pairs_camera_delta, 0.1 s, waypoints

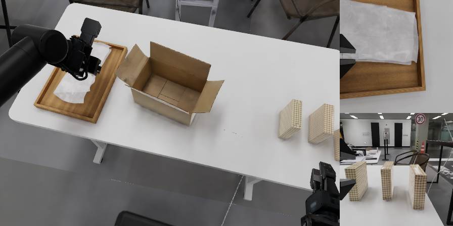R 403 155 641, 31 -71 63, -6 65 76, 30. L -273 -159 878, -1 1 100, 95 31 1, 9. Camera 789, 0 -41 -91

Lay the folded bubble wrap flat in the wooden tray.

R: position x=+0 y=+0 z=+0 rotation rx=-0.1 ry=+0.1 rz=+0.1 grip=+1 | L: position x=+2 y=+8 z=+8 rotation rx=-0.4 ry=-0.4 rz=+0.2 grip=-9
